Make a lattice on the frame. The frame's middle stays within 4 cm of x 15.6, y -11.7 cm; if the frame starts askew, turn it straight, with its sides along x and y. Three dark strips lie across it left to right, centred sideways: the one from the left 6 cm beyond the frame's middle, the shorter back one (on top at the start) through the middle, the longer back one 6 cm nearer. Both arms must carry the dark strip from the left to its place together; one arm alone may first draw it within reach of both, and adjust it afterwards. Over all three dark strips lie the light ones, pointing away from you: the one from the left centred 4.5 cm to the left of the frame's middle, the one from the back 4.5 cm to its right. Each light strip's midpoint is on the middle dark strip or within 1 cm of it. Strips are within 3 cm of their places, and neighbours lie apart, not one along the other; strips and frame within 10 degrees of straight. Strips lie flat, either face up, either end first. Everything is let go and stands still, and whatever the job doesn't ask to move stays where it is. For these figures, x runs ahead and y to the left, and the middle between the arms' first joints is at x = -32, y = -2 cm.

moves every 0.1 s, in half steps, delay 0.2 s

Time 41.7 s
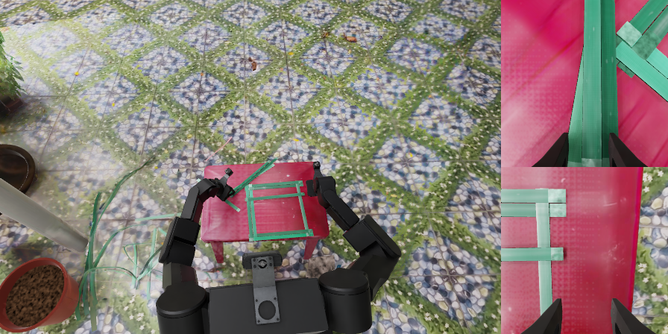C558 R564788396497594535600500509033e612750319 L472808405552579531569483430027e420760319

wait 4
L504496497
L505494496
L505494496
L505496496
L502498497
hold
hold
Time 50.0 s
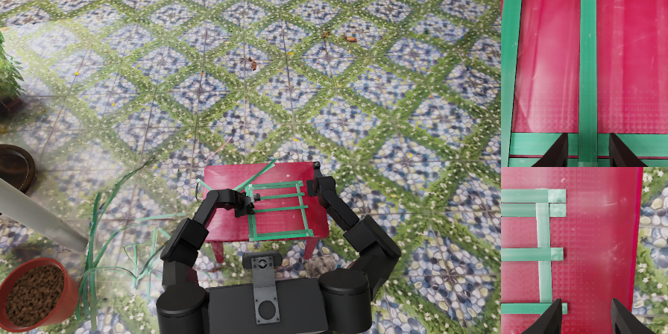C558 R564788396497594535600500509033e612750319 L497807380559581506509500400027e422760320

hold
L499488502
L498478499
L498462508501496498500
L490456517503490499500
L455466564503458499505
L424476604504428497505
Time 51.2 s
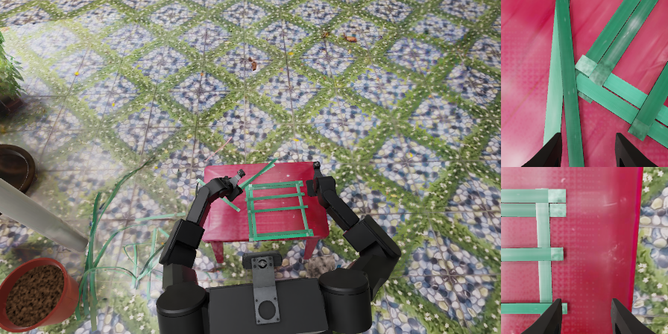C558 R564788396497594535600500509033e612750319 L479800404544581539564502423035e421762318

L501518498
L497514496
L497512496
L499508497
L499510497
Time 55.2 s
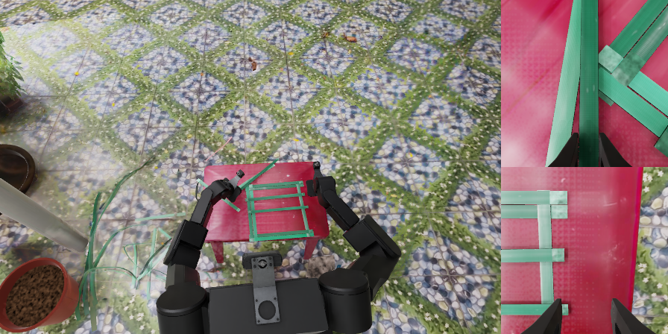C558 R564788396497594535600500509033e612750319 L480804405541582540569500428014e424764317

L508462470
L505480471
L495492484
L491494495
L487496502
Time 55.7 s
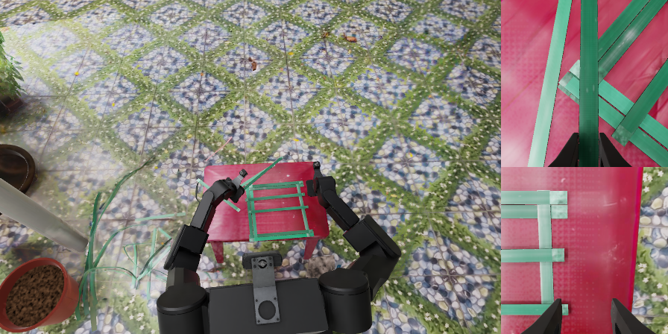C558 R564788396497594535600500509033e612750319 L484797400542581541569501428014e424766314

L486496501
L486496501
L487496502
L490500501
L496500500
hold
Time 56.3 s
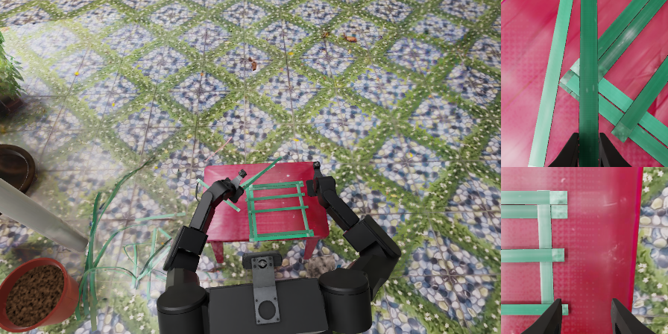C558 R564788396497594535600500509033e612750319 L483796400542581541569501428014e423766313

hold
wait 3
L506502485500508500490
L512502470500516500490
L524504440499532502490
L536506419501544503490
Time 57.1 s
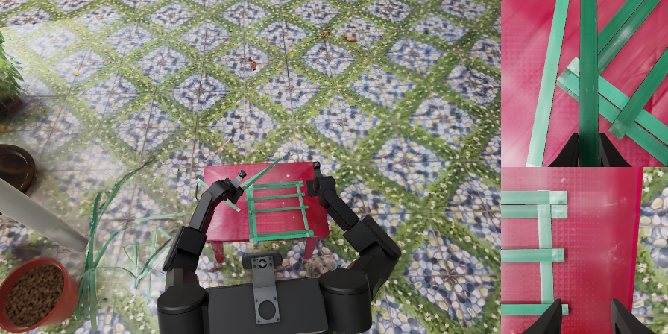C558 R564788396497594535600500509033e612750319 L483796398545580539566500425014e422767312

L546508405501552503490
L550508395500556500490
L545508404501552503490
L542510409501548503490
L533516433501536503490
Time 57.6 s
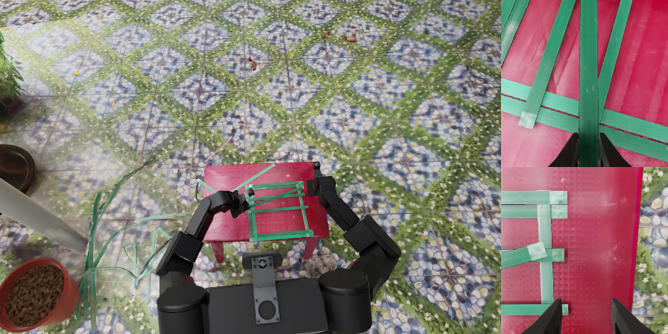C558 R564788396497594535600500509033e612750319 L493797375557580516528500404014e417767309

L522524453501524503490
L509532475499512502490
L503538490
L500540496
L502542497
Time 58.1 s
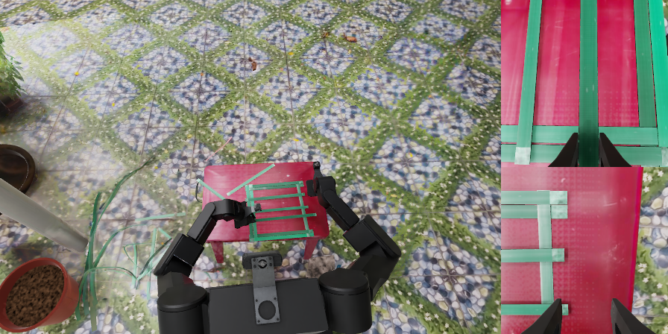C558 R564788396497594535600500509033e612750319 L497800365559580507509502400014e417767308

L504534493
L506526494
L509516496
L510514494
L512510495
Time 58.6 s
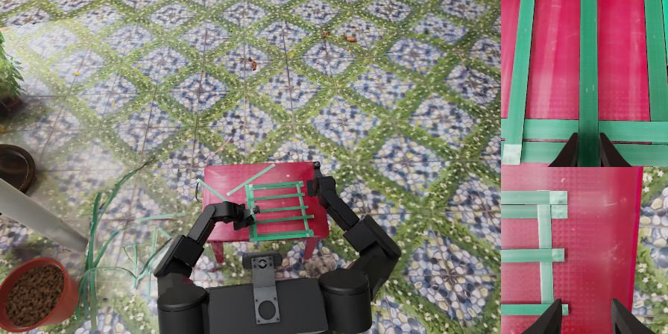C558 R564788396497594535600500509033e612750319 L496806365559581507510501400014e417768307

L512508495
L512508495500502500516
L512508495500502500515
L507506495497502501513
L504504497
hold
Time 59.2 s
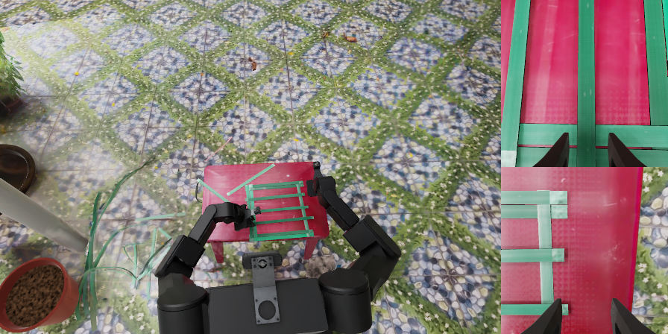C558 R564788396497594535600500509033e612750319 L497807365559581506509501400027e417768307

L501498503
L501496503
hold
L501496503
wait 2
L502490501
L500478500
L499466506
L498454512505498498500
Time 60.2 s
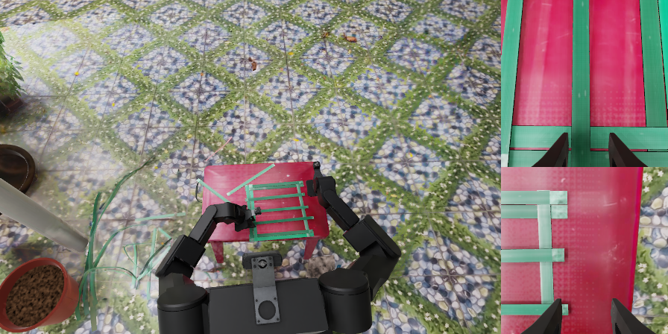C558 R564788396497594535600500509033e612750319 L497807364558581504509499400027e418768308

L478462547506486501500
L462474577506476501500
L435486617503462502506
L422492640503454502506
L418494647502452501506
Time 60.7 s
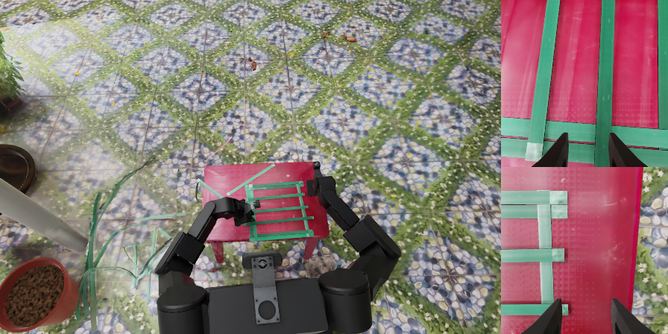C558 R564788396497594535600500509033e612750319 L494801375557581513522499403029e418765312

L427494643500452500500
L436500622500460500500
L444502600500466500500
L461512558499478502500
L480514528498490499500
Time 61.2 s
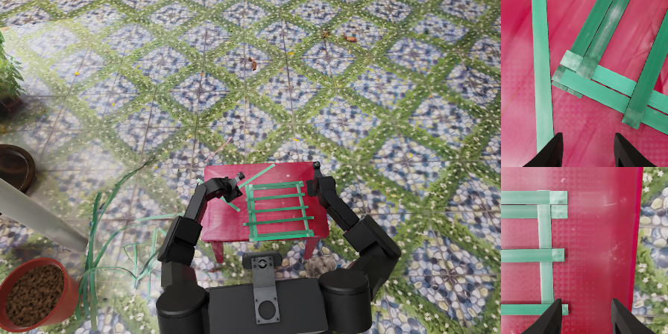C558 R564788396497594535600500509033e612750319 L479801403550581532553501415034e419759320

L491512511
L492506510
L494496510
L494492510
L497490510
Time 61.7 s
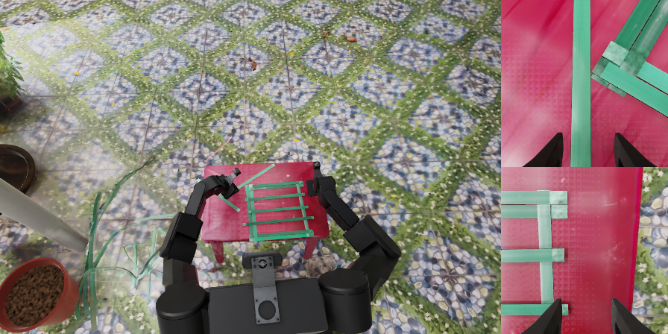C558 R564788396497594535600500509033e612750319 L476805408548581534559499419034e421757323

L497488510
L497488510
L498490508
L497494505
hold
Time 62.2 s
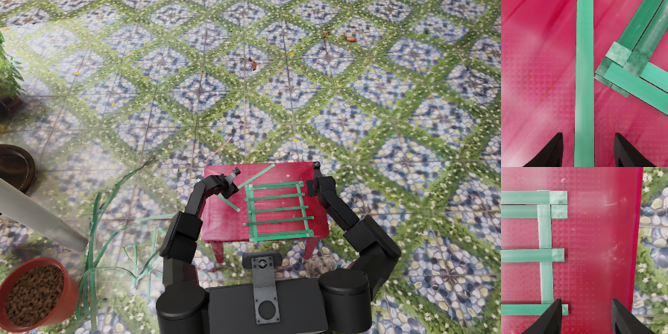C558 R564788396497594535600500509033e612750319 L476805408548581534559499419034e421757323

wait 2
L499506502
L499512502
L500522500
Re512474511 L501530498
Re515468515 L501528498
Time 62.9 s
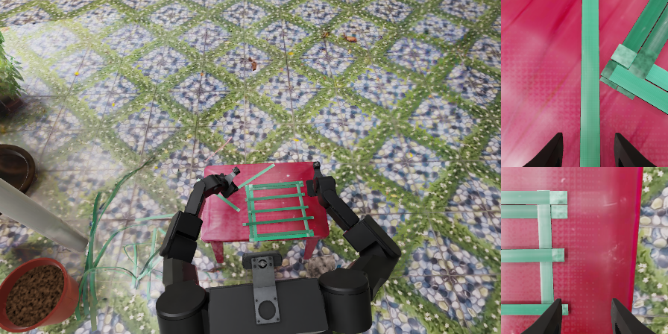C558 R564788396497594535600500509033e612749319 L475806410548580536560500420034e421756324

R506494501501498494500 L502526497
R496496500 L502514497
R489500499 L502508497
R490502497 L503506495
R492502498 L502506497
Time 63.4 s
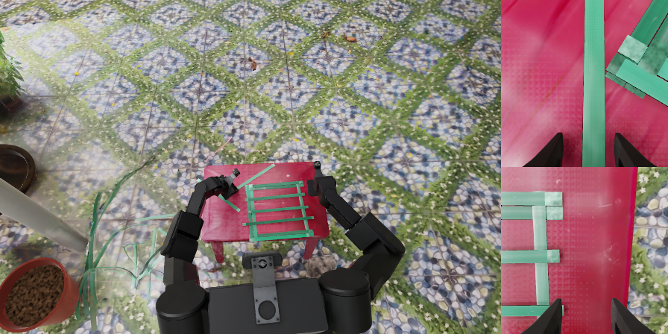C558 R565788396498594535600499508033e614746320 L475809410548580536560500420034e422756324

R494500499 L502506497
L502506497
L502506497
L502506497
L502504497499500502466
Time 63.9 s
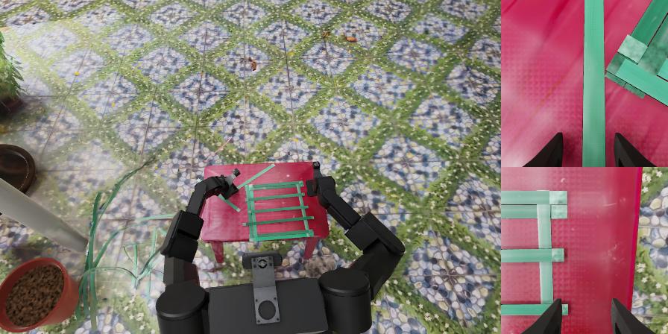C558 R564788396498594535600499509033e614746320 L475809410548580535560500420034e422756324

L502504497499500502466
L499504497500500500480
L497504496500500500488
L497504498499500502488
L497500498500500500488
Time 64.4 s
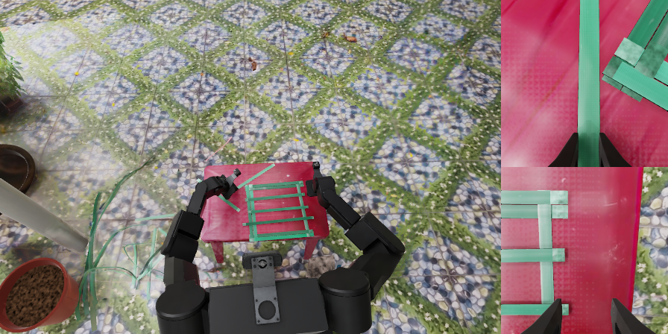C558 R563788396498594535600499509033e614745321 L476809410548580535559500419014e422756324

L498486499
L497472501
Re510478508 L497450501
Re510474510 L496432503
R510496503 L510434494506494497490
R503498502 L525448480505490498490
L563472441503484495490
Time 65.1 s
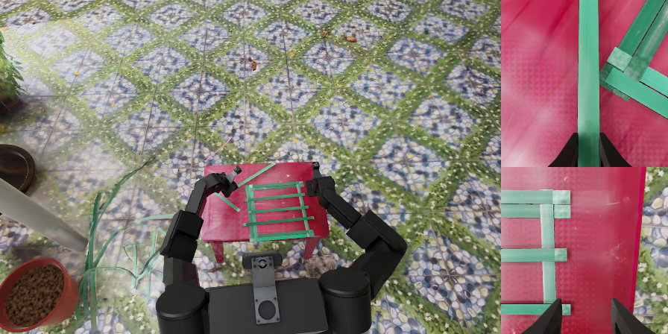C558 R564788396498594535600499509033e615743322 L476800410544582535561501421014e423759321

L583486421504478493490
Re509476509 L620486400505478491490
Re510474510 L630480394505474491490
R480504516495514497500 L632474395508474490490
R447514530490532501500 L629480391507474492490
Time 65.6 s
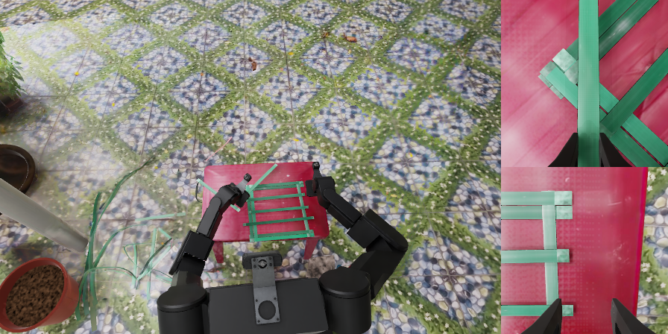C558 R563788396497594534600500509033e611742326 L492799392533583545579502439014e433773307

R379530556483546506500 L614494399502478492490
R347542568477558508500e316502629 L603502411501482489490
R370538565480550507500e332482608 L559506444500488496490
R416528552484540500500 L539508462498494495490e514504487
R478524527489528499500 L514500487e493498505
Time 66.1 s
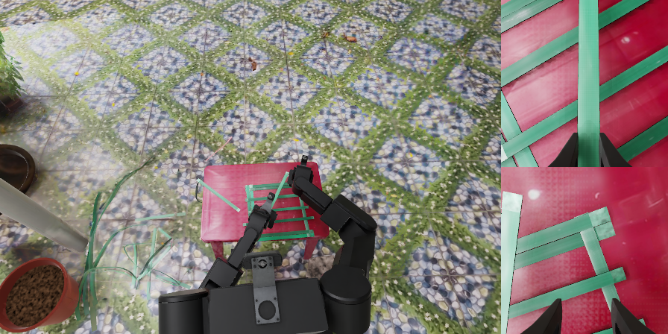C558 R543791406504597523596503472033e592743340 L514800373524581553590502456014e452785291

R501520510493512496500 L503498495
R503510499 L494494503
R501508498 L494494503
R499508497 L493494505
R498506499 L494494503
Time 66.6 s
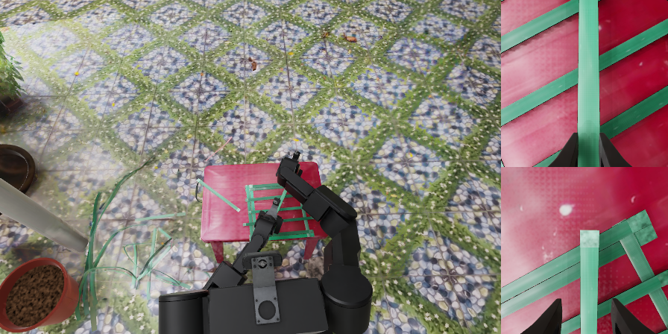C558 R537794411507598518591501459033e578741348 L518801369524581553591501458014e454785289

R498506499 L495494504
R497504498 L497494505
R494500499 L497494505
R494500499 L498496503
R493498501
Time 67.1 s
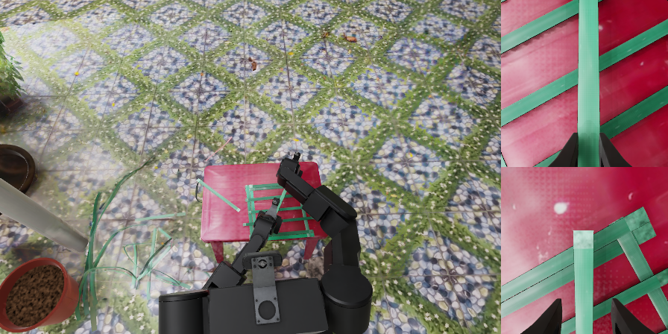C558 R537795410508598516591500458033e577741348 L518800369524581554591500458014e454785289

R496498500
hold
hold
hold
R501506503
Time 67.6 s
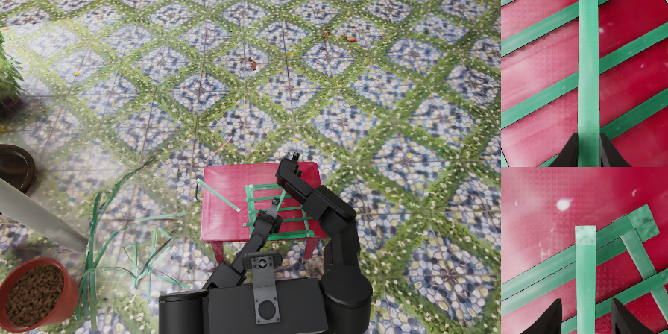C558 R537795410508598516591500458033e577741348 L518800369524581554591500458014e454785290

R500516500
R499532497
R497542496
R500546491e494514494
R502542488e497510496
R509520496
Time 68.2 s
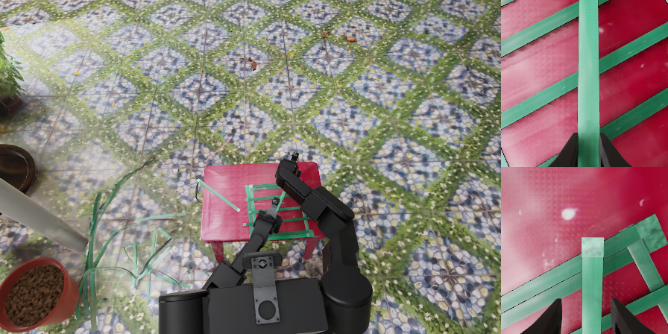C558 R536799412507598518591501459033e576742348 L518800369524581554591500458014e454785290

R506512497
R505508496
R505508496
R502508497
R502508497
R503508495
R502506497
R501504498500500500467
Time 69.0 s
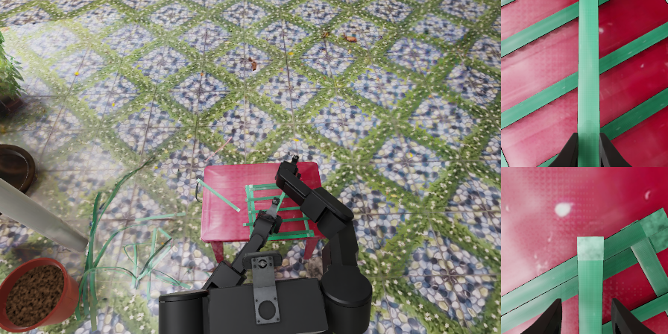C558 R536802411508598517591500458033e575743347 L518800369524581554591500458014e454785290

R500500500500500500467
R500500500500500500481
R502500501500500500487
R500500500500500500487
R502500501500500500487
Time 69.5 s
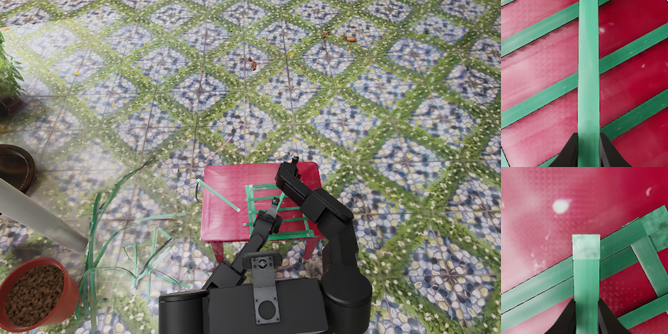C558 R536803411507598516591500458014e575743347 L517800369524581554591500458014e454785290

hold
hold
hold
hold
L500500500500500500523
L502500501500500500523
L500500500500500500520
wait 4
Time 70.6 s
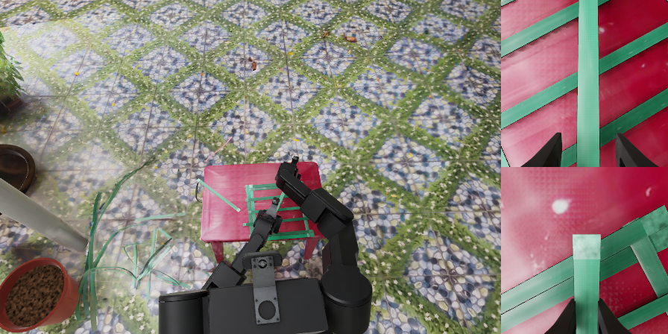C558 R537803411508598516591500458013e575743347 L517800369524581554591501458035e453785290

L498486495
L496474491
R497500496500486500490 L490454490500506500500
R493500492500472500490 L481448489500510500500e459488528
R496498482501454498490 L455462514498528503500e415472558
R500500475501440498490 L437482531494548510500
R502508476501446498490 L403498556492560518500
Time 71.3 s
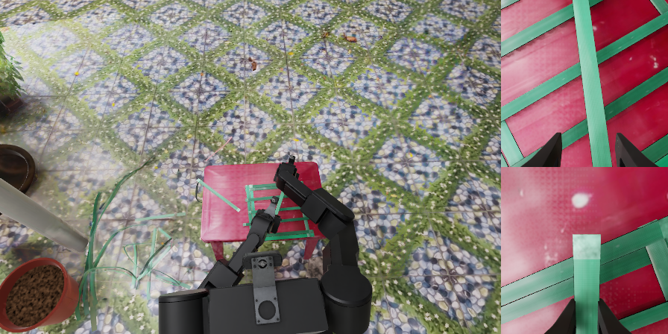C558 R534803410504598518597500477014e577743347 L516793366533583546584496446035e445781296

R499516477500456500490 L390510565487570523500
R495522484500474500490e517494498 L363518586490576534500
R504528489498492499490e505498498 L361522585489582535500e405336630
R509520496 L360530587494584540500e448326629
R511516501 L353536583495586545500
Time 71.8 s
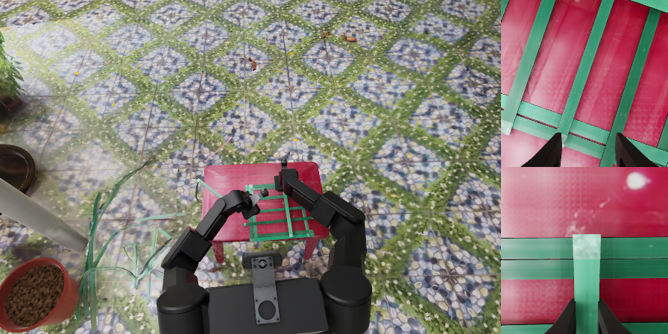C558 R532806406498598518600501508014e584742345 L497791376541590515532501405035e422762317

R507512499 L364534575498574540500
R505510496 L384528564499576534500
R502506497 L430516548496556516500e548346575
R502504497 L425514545507568524500e549344564
R502504497500500500515 L421526531506554526500e546396541
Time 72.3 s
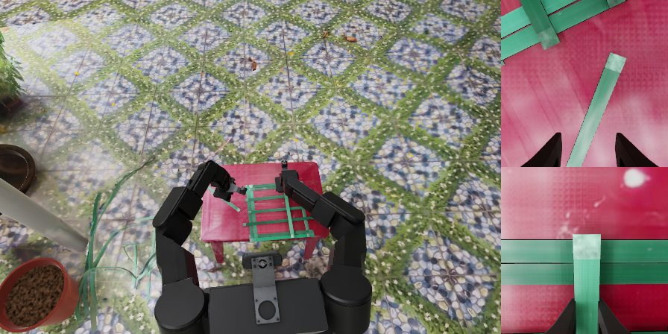C558 R534808407499598518600499508014e584742345 L469798394518598496460503408035e423729341

R502504497500500500515 L437540511500536521500e536454522
R500504496500500500513 L466540499498514515500
L494532494
L501524494
L499522490
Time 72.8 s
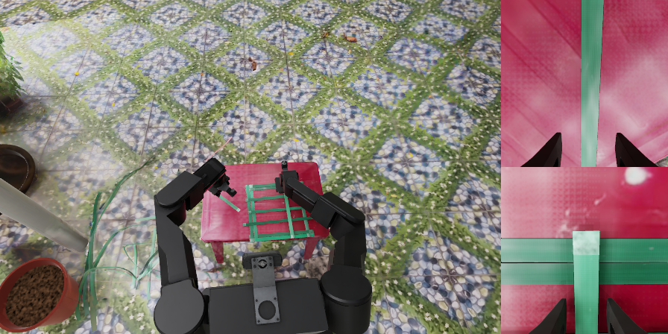C558 R534809406499598518600499508027e584743344 L459801399506600497438501422035e429712348

L497520489
L499518490
L500514491
L502506497
hold
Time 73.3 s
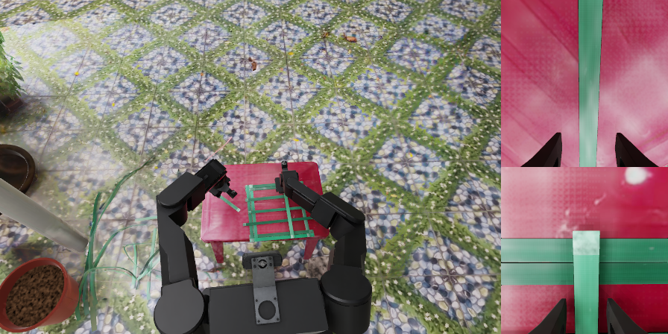C558 R534809406499598518600499508027e584743344 L459804398505600496438500422035e430714348

hold
R500484500 L500508500
R500468500 L500514500
R506446501 L499526497
R515430506 L499532497
R555426501513500501500 L499528497
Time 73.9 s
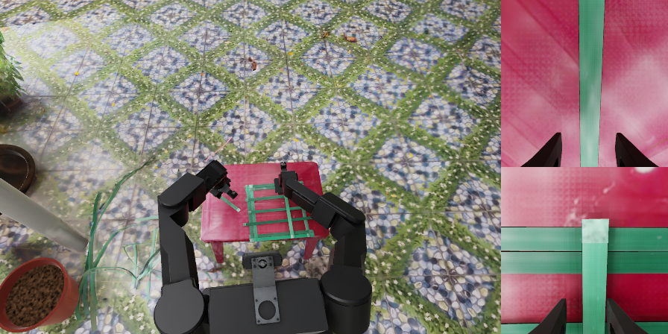C558 R532807404499599516600500509027e586742344 L459806399505600496437500422035e431715348

R590436486520500502500 L498520499
R629446466521500500507 L497508501
R639452456521502500507 L497506501
R606456463520498502506 L498504499
R572460474514498503500 L498504499
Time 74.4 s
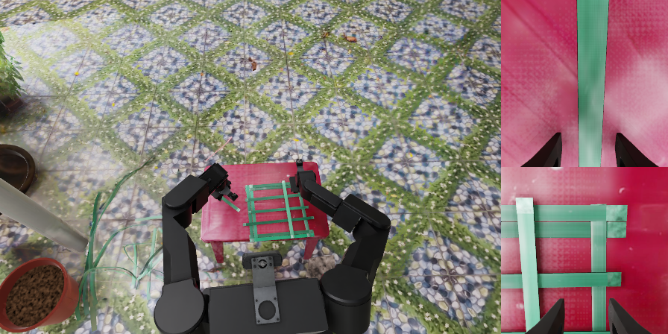C558 R552794400499596527600499508031e604736337 L459810398506600495438500422035e433717348

R530476487507498504500 L498504499502502501465
R505486498 L498504499502502501465
R500492504 L498504495498500499479
R503492504 L496504495498500499488
R503492504 L496504495500500500488
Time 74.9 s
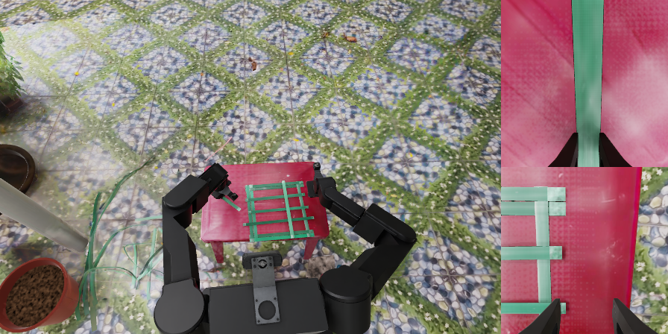C558 R564789395498594534600499509035e618733326 L459810399505600496437500422014e433717348

R503492504 L497504496500500500488
R503496504 L498492495
R503498502 L498482495
L499462497
L503444504
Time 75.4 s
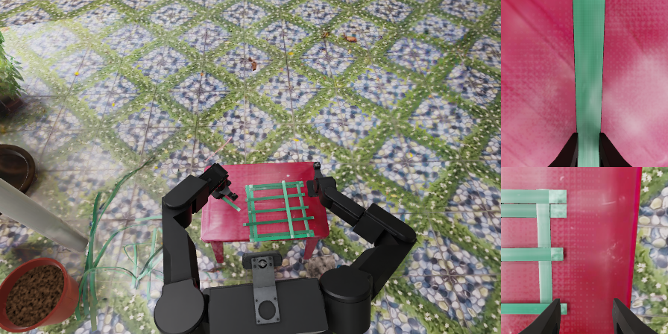C558 R564788395497594535600500509035e618733326 L459810398504600496437499422014e433717348

L521440507
L538440514506500497490
L545456509505502496490
L542470507505502496490
L536474509505502496490
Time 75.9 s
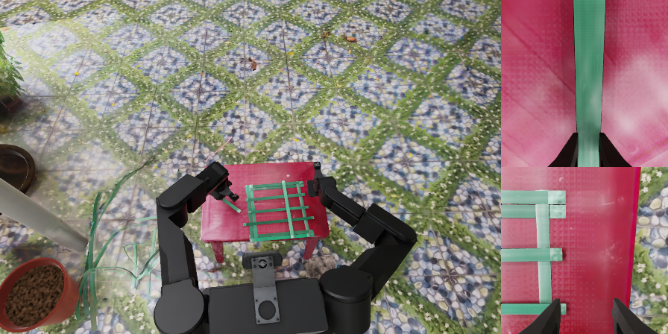C558 R564788395497594535600500509035e618733326 L460805395502600494438497422014e429715347

L527478508504502493490
L516480509
L511482509e503484504
L510482510e504484505
L498482512
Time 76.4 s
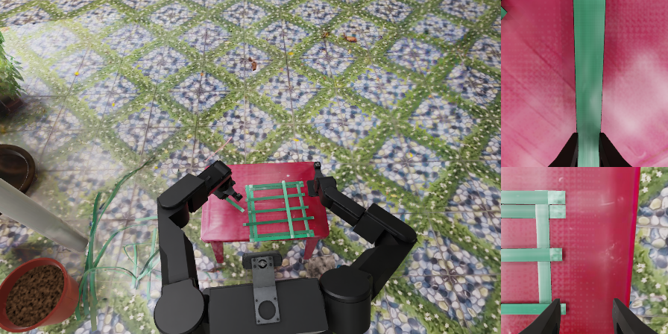C558 R564788395497594535600500509035e618733326 L465803394505600494438499422014e430715348

L501480514
L504486509
L505494503
L503498502
hold
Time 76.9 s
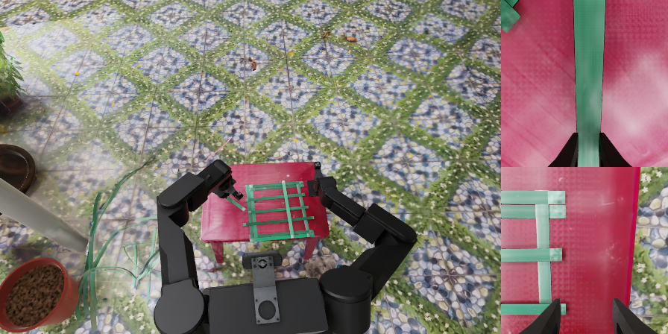C558 R564788395497594535600500509035e618733326 L465802395505600496437500422014e430714348

hold
hold
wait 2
L517500491499508502490
L535500483499518502490
L579500466500538500490
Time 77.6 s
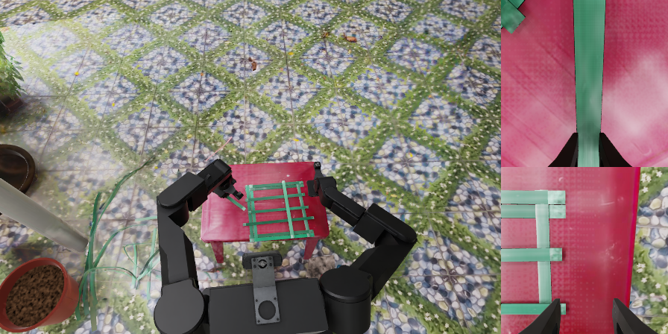C558 R564788395497594535600500509035e618733326 L465801396505600496437500422014e431714348

L612500455500552500490
L639498440500562500490
L645498437502568501490
L639500436500566500490
L628502439499562502490
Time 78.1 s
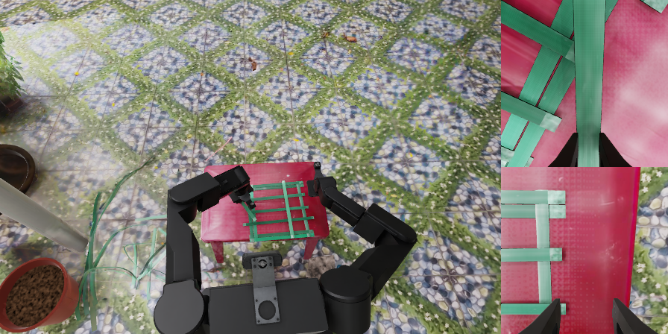C558 R564788395497594535600500509035e618733326 L487801387503600494414500449014e441711350

L598508452501548503490
L576514462501538503490
L537524479501520503490
L508532493501506503490
L498532499
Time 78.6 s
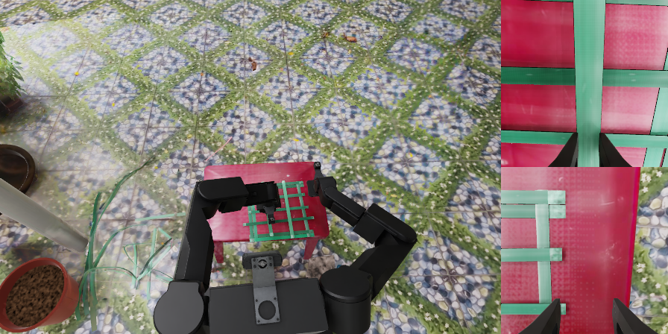C558 R564788395497594535600500509035e618733326 L513803375501600493401500490014e461708352

L494534499
L499526490e496532495
L500518491e495526497
L509514484496498495490
L506510490
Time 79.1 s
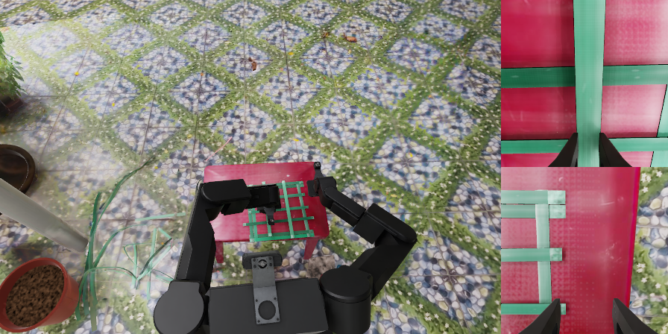C558 R564788395497594535600500509035e618733326 L512806376499600495400498492014e464711351

L504510489497498498516
L501510489497498498516
L500508491497500498513
L499504497
hold
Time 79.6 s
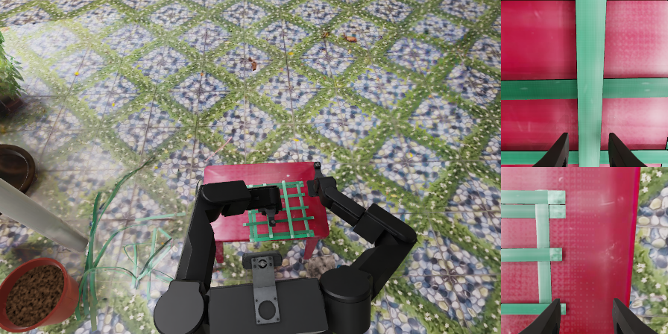C558 R564788395497594535600500509035e618733326 L513807375500600494400499492027e463712351

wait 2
L500486500
L500472500
L496452503500498500500
L494436506
L463436514501492498500
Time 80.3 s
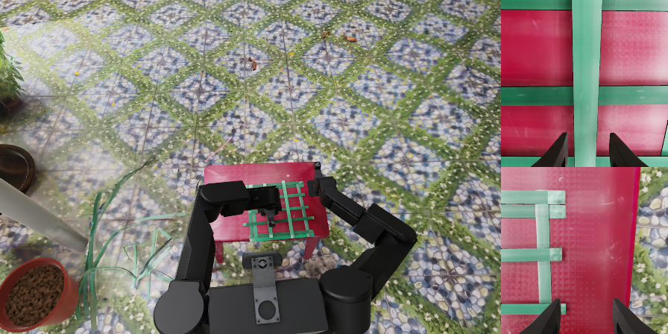C558 R564788395497594535600500509035e618733326 L512806373499600491400499490027e460711351

L431450512497482498500
L387458510494472499500
L368454511492466498500
L359446511491464495506
L357444514492464493506
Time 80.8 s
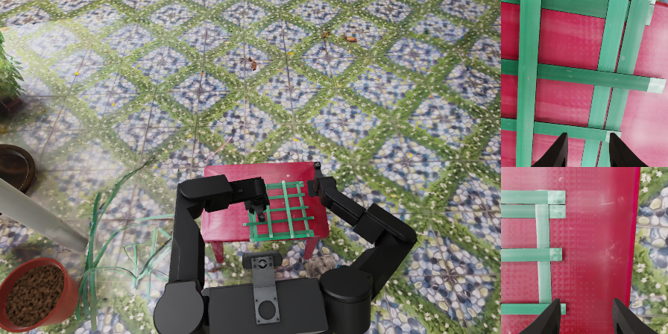C558 R564788395497594535600500509035e618733326 L496797373502599485403498474027e444706351

L368448511494468494506
L378452510494468494500
L417460509497478494500
L442468509499486497500
L479476509
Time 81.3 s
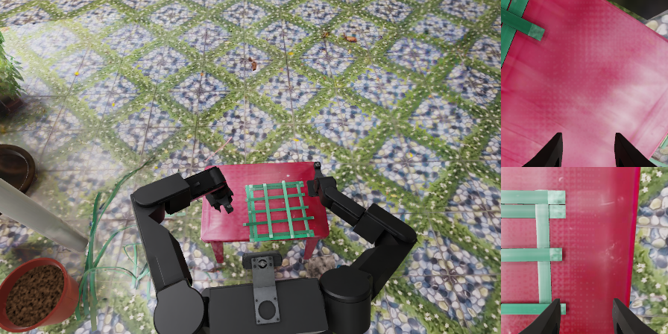C558 R564788395497594535600500509035e618733326 L460788374513597478417498444034e414701343

L499482506
L503486506
L503488506
L503488506
L503486506
L504490505
